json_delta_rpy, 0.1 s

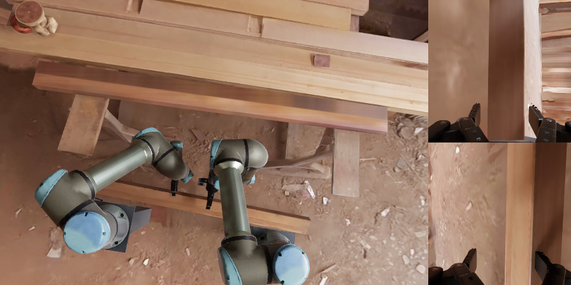R 128 -83 107, -76 2 -65, 65 -1 -76, 74. L 160 130 61, -89 -12 -43, -44 1 90, 64. Camera 144 22 1863, 20 -4 -98, 16 -98 8

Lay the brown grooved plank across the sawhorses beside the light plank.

{"right": {"grip": 0.84}, "left": {"position": {"x": -1.6, "y": 0.2, "z": -1.2}}}
